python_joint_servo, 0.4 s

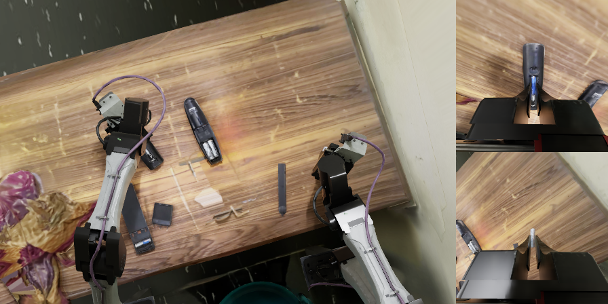R joints 6 58 34 -19 21 34, 287 -322 105, 71 -28 -64, -51 -83 -20, 9. L joints -22 129 106 -48 -19 -44, 466 151 40, 41 18 -89, 42 -91 1, 10. Camera 187 -36 1438, 13 -3 -99, -25 -97 0
right.servo_j([0.104, 1.020, 0.592, -0.328, 0.365, 0.590])
right.gripper.move(0.009)
left.servo_j([-0.392, 2.258, 1.855, -0.834, -0.333, -0.771])
left.gripper.move(0.010)

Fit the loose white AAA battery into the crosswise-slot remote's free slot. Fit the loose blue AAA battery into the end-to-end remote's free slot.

right.servo_j([0.377, 0.980, 0.670, -0.512, 0.226, 0.385])
right.gripper.move(0.000)
left.servo_j([-0.392, 2.230, 1.854, -0.834, -0.330, -0.772])
left.gripper.move(0.024)
